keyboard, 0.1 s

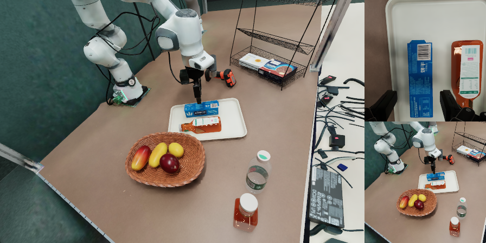R -23 510 615, 0 100 0, -6 0 -100, 68. Camera 635, -16 73 67, 98 21 0

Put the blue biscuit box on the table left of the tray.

> d2 f10
